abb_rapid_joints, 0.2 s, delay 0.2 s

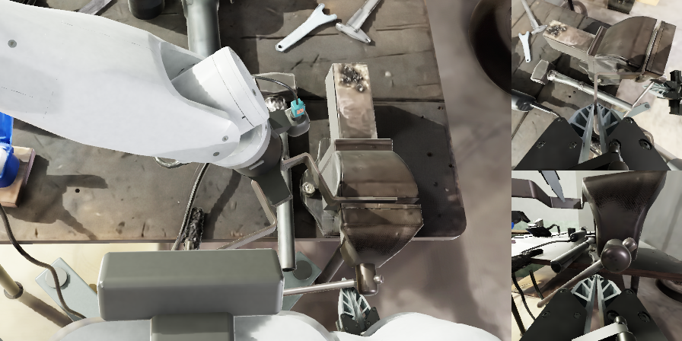R joints 15 94 -72 -118 17 -37 30, 156 -237 20, 98 15 -15, 16 -99 1, 0. L joints -31 -73 24 -119 -137 35 26, 288 -113 155, 16 -39 -91, -92 -39 0, 5. Camera -8 7 847, 39 -13 -91, -5 -99 12
T_ROB_R: MoveAbsJ [14.9,93.9,-72.2,-117.6,17.1,-37.5,30.0], vmax, fine, tool0;
T_ROB_R: g_MoveTo 0.0;
T_ROB_L: MoveAbsJ [-30.8,-72.7,24.4,-119.4,-137.1,34.8,25.6], vmax, fine, tool0;
T_ROB_L: g_MoveTo 4.6;

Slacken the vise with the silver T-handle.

T_ROB_R: MoveAbsJ [4.3,98.3,-72.6,-132.2,17.5,-34.4,30.9], vmax, fine, tool0;
T_ROB_L: g_MoveTo 0.0;
